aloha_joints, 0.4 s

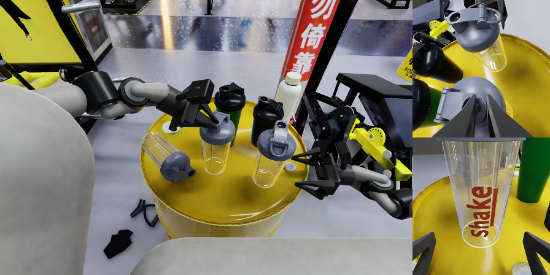R joints 2 72 -28 -96 54 -39 -68, 405 -205 65, 18 98 -10, 98 -18 0, 89. L joints -39 72 -45 -128 22 -7 -49, 429 40 222, 3 -82 -58, -89 25 -39, 11. Torso joints 689. Base. Camera 63 59 545, 70 0 -71, 0 -100 1
[-0.687, 1.263, -0.788, -2.229, 0.385, -0.123, -0.861, 0.13, 0.033, 1.263, -0.483, -1.677, 0.936, -0.681, -1.189, 0.99, 0.689, 0.000, 0.000, 0.000]

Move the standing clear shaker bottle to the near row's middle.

[-0.688, 1.255, -0.814, -2.276, 0.349, -0.142, -0.872, 0.00, 0.033, 1.263, -0.483, -1.677, 0.936, -0.681, -1.189, 1.00, 0.689, 0.000, 0.000, 0.001]
